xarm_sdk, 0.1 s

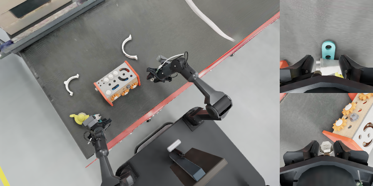R 340 -200 167, 29 42 -86, 70 52 49, 29. L 339 218 55, 36 -3 -93, -1 100 -3, 48. Camera 165 47 1021, 18 -15 -97, -64 -77 1
right.set_servo_cartesian([340.1, -200.0, 167.4, 150.2, -8.0, 131.2])
right.set_gripper_position(284)
left.set_servo_cartesian([338.7, 217.7, 54.8, -177.9, 21.3, -178.8])
left.set_gripper_position(473)

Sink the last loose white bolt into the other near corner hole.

right.set_servo_cartesian([344.9, -187.7, 189.6, 147.9, -15.8, 121.7])
right.set_gripper_position(0)
left.set_servo_cartesian([337.1, 222.8, 42.9, -180.1, 19.7, -180.7])
left.set_gripper_position(490)
